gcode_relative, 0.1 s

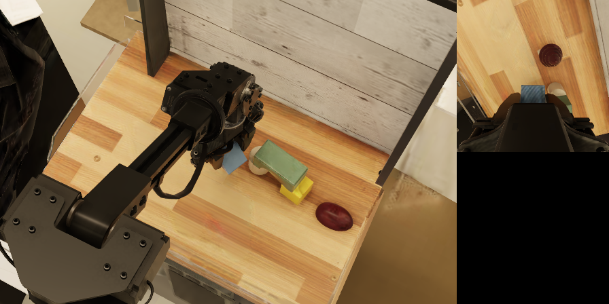R 287 11 85, -2 0 -100, 93 -37 -2, 28. Camera 6 -139 864, 33 17 -93, 47 -88 0

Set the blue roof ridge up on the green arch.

G91 G1 X6.6 Y-11.9 Z1.3 A0.0 B-0.4 C2.4 S16.9
